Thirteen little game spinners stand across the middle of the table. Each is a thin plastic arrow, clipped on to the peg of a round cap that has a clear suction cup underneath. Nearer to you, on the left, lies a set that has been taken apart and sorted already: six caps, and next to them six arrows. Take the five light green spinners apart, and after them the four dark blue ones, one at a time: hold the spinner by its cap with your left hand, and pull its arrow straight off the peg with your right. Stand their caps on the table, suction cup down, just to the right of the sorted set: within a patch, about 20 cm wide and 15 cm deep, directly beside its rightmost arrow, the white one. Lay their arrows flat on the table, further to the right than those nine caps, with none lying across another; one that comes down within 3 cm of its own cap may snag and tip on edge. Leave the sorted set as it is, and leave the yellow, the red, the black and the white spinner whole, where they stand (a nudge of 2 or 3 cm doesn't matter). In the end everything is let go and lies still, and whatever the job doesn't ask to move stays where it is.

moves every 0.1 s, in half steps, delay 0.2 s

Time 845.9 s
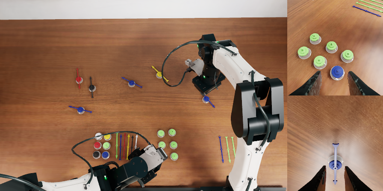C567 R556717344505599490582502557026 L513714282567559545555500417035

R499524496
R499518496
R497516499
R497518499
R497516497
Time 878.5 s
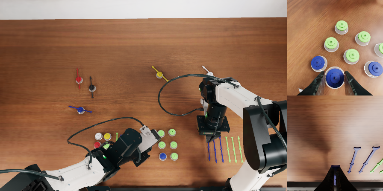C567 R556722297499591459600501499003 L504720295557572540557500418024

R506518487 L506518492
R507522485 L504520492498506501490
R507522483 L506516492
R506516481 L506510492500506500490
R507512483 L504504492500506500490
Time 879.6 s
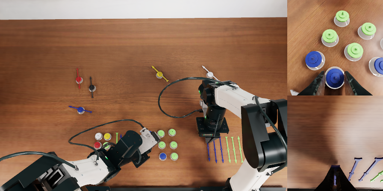C567 R556725296499592460600501501003 L504725294557572539557500418024

L505498496
L504498499
hold
hold
hold
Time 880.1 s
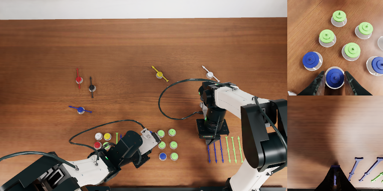C567 R556726296499591459600501501003 L505725293558572538555500416024

hold
R501500502502500499522 L501498502500500500514
R501500502502500499522 L501498502500500500511
R500498500500500500514 L501498502500500500509
hold
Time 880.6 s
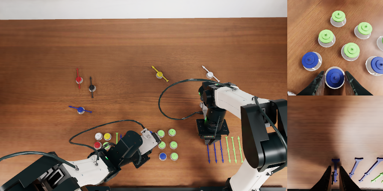C567 R557726296500591460600501501023 L505725293558572538555500416035

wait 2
R499478503 L496474499
R498458501 L492450496
R498460507 L498436511506484494500
R497474520509500501500 L500438525511468488500
R496484518507500502500 L483460531506452494500
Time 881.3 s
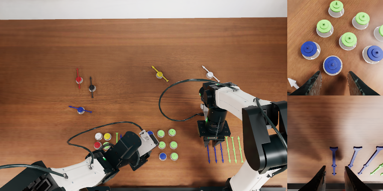C567 R557722293500590457600500501023 L503721291556574536554499416035

R496486514 L466472535505442496500
R496486514 L456474545505438496500
R497484516 L450474550506436494500
R497484516 L445476549506436494500
R496484518 L443476550508436493500
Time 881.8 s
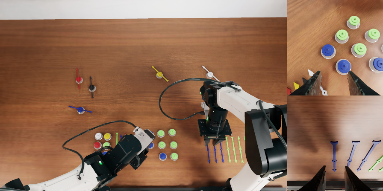C567 R557721294500591458600500501023 L497717295545573551575500434035

R495484517 L439476549509436495500
R495484517 L437476550509434495500
R497484516 L438474552509434495500
R497484516 L438472554511434494500
R495484517 L437474550511434496500
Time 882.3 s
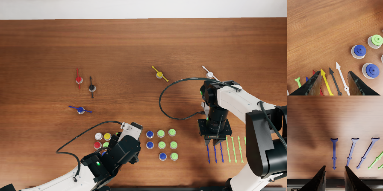C567 R557720294500591458600500501023 L487716300525573563592501462035

R495482517 L434480547509434497500
R496482518 L434480547511434496500
R497482516 L434480547511436496500
R495484517 L433480545512436498500
R497484516 L432480543513436500500
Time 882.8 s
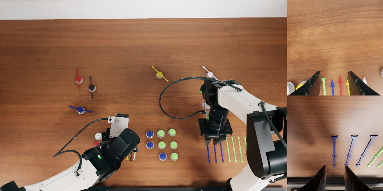C567 R557719294500591458600500501023 L477715308501572569600502496035

R497482516 L434480540513438500500
R495482517 L434480540513438500500
R495482517 L434480540515438499500
R495484517 L433482538515438499500
R497482516 L432482537513438502500
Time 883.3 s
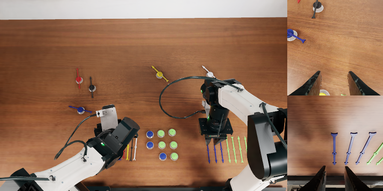C567 R557717294500591458600500501023 L465714314476571566595503530035

R497482516 L432482537513438502500
R495482517 L435482538516440503500
R497484516 L434482536516440503500
R497484516 L434484534517440505500
R496482514 L434484536517440505500
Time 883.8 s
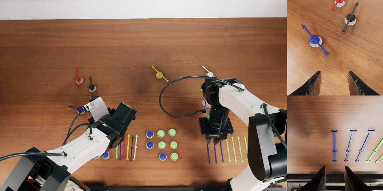C567 R557716294500591458600500501023 L454714320454570554579504561035

R497482516 L436486535517440505500
R495482517 L437486533515442507500
R495484517 L441486531515442507500
R497484516 L445488530518442509500
R497484516 L450490528518442509500
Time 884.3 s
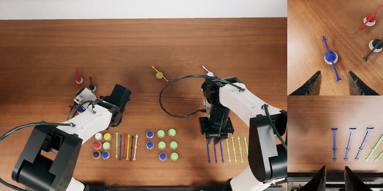C567 R557715294500591458600500501023 L444714325438570536556506583035

R497484516 L455492524518446509500
R497484516 L467492520520458508500
R497486516 L477500512518474509500
R497488516 L483504506513486508500
R496488514 L484508502510490509500
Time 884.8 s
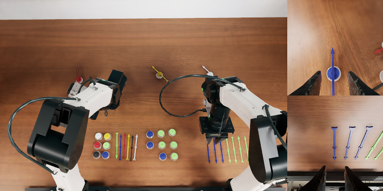C567 R557714294500591458600500501023 L437714329429568517527504596035

R496488514 L485510501508494510500
R498490511 L484514497506494511500
R498494507 L483516493503496509500
L481514490501496510500
L481510488500496511500
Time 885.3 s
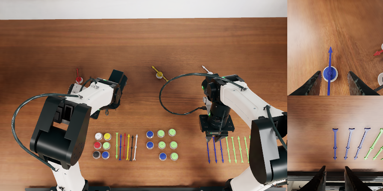C567 R557713296500592460600501501023 L438717330429568518525501597035

L481506490500496511500
L481504490500496511500
L482504491501496510500
L482504491501496510500
L485502493501496510500
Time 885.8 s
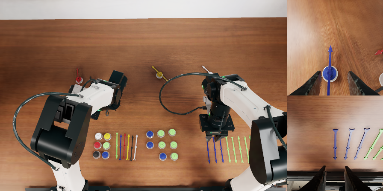C567 R557713296500592460600501501023 L437718329428567517525501597035

L490500495501498508500
L495498498
hold
hold
hold
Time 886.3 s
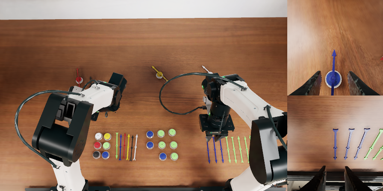C567 R557713296500592460600501501023 L435718328425564517523501597035

hold
L500512500499502498505
L499522498499502498505
L499526496
L498522494496504499500
L499518496496506499500
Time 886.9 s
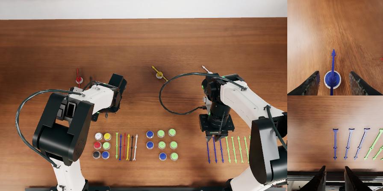C567 R557713296500592460600501501023 L435720328425564518523500597039

L499516496496506499500
L499518498494506500500
L497514499494504500500
L497512499494504500500
L499510498496504499500
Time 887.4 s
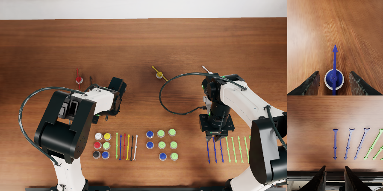C567 R557713296500592460600501501023 L435724328425564519524500597039

L499508498496504499500
L499504498494504500500
L500502500496504499500
hold
hold
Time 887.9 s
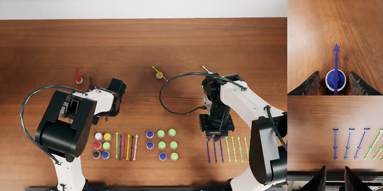C567 R557713296500592460600501501023 L435725327426564519525500597039

hold
hold
hold
L503500501500500500460
L503500501500500500460
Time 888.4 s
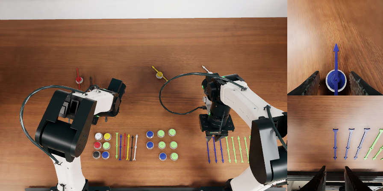C567 R557713296500592460600501501023 L434725327426564519526502596039

L503500501500500500477
L503500501502500499477
L503500501502500499477
R498496501500508500500 L503478501
R496492501500514500500 L503456501
R494488506500522500500 L514448504504516499490
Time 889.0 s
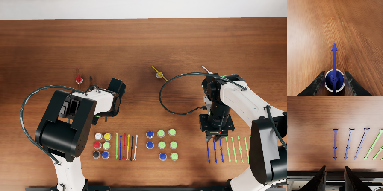C567 R557712296500592460600501501023 L434725327425564519526502596024

R489486510500526500500 L531444517511532494490
R482486515498528501500 L546452509505546496490
R478488516498530501500 L560466496496554501490
R475490519496532501500 L569476493494556502490
R472494518494532502500 L576478492494556502490
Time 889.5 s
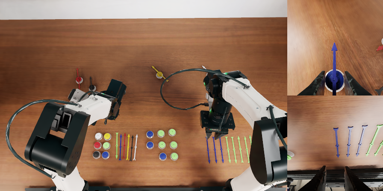C567 R555709299496592462599501490023 L439718327431564533543499590024

R467498522494532500500 L576480492494556502490
R465502521492530501500 L578482492496556501490
R461504522490530501500 L578484492496556501490
R459506523490530501500 L579484489497556503490
R455506522490530501500 L579486489497556503490
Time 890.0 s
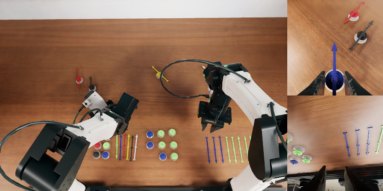C567 R551706305488593464596502473023 L454716326447564555572500569024

R452506521489528500500 L581486489497558503490
R450506522489528500500 L581488489496558501490
R450508522489528500500 L581488489496558501490
R452510521490530501500 L582490486497558503490
R452510521490530501500 L584490485497558503490
